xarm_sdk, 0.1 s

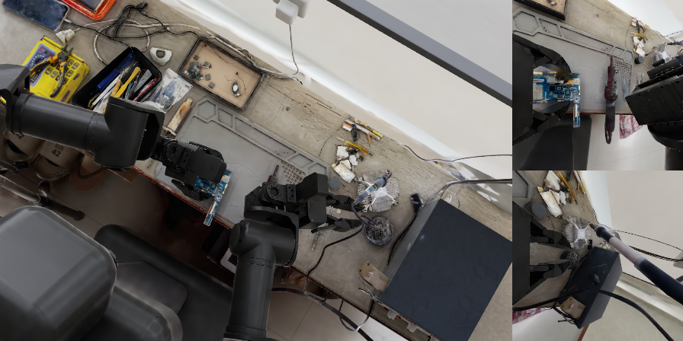R 401 -352 69, 35 -83 -44, -82 -50 28, 25. L 314 -32 35, 4 -46 -89, -99 -10 1, 68. Camera 219 -201 1363, 12 7 -99, 50 -87 0
right.set_servo_cartesian([400.9, -352.5, 68.5, 147.9, -58.7, -30.7])
right.set_gripper_position(226)
left.set_servo_cartesian([314.3, -31.6, 35.2, 179.5, -27.6, -83.9])
left.set_gripper_position(611)

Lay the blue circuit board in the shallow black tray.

right.set_servo_cartesian([406.0, -332.3, 70.7, 149.2, -58.5, -30.3])
right.set_gripper_position(238)
left.set_servo_cartesian([343.4, -18.0, 38.3, 179.7, -28.1, -74.5])
left.set_gripper_position(556)
